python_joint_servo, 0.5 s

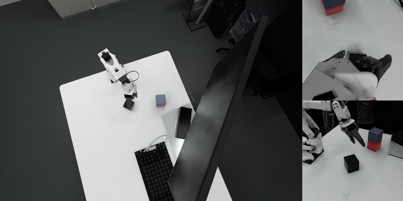R joints -16 -29 32 66 -49, 190 47 100, 35 10 -93, 77 -60 23, 76. Camera 383 61 871, -20 8 -98, 37 93 0
arm.servo_j([-0.275, -0.512, 0.564, 1.145, -0.856])
arm.gripper.move(0.076)

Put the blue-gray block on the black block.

arm.servo_j([-0.561, -0.020, -0.150, 1.403, -0.932])
arm.gripper.move(0.078)
